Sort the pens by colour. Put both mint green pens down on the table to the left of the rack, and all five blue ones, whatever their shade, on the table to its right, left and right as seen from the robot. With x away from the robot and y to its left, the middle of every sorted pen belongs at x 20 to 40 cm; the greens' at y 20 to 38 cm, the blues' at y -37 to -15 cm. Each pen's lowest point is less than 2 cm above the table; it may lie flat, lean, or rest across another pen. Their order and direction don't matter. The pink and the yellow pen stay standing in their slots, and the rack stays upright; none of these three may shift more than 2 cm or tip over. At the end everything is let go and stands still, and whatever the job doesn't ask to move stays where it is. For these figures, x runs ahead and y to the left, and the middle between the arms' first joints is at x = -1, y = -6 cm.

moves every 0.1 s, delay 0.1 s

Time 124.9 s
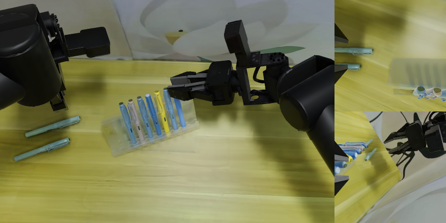C575 R503685310407537504523548584017e592651234 L443686303498597474532476408032e402610257

R501500501500500500489
R501500501500500500489
R501500500500500500489
R500497502
R499495504
R497487509
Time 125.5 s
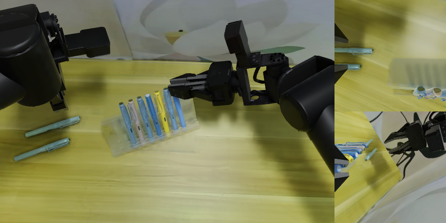C575 R503685310407537504523548584012e592650234 L443686303498597474532476408032e402610257

R495480512
R497474507
R500472499
R502478495
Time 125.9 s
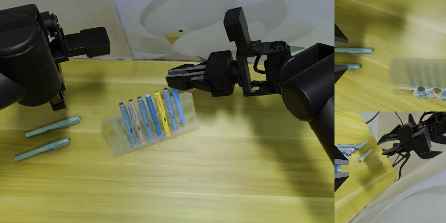C575 R502678312407537504523549584012e592649237 L443686303498597474532476408032e402610257

R504486495
R503495496
R502499499
hold
